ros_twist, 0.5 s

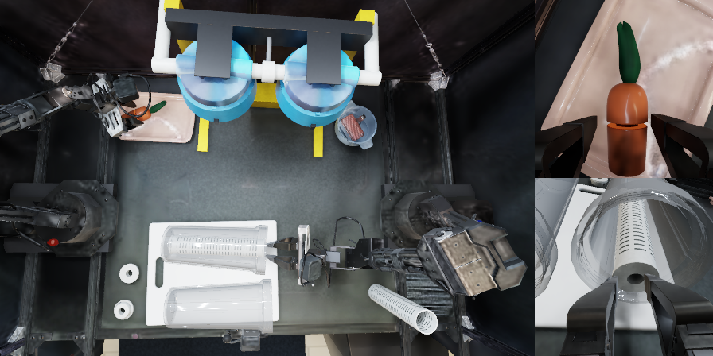R -92 -46 55, 6 95 -32, 97 2 23, 26. L 297 336 28, 16 -38 -91, -92 -38 -1, 53. Camera -7 0 856, 14 -5 -99, -1 -100 5

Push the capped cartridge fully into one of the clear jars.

right_twist: {linear: {x: -0.002, y: -0.027, z: 0.011}, angular: {x: 0.04, y: -0.01, z: 0.02}}
right_gripper: {position: 0.025}
left_twist: {linear: {x: -0.033, y: 0.015, z: 0.092}, angular: {x: 0.00, y: 0.00, z: 0.00}}
left_gripper: {position: 0.054}
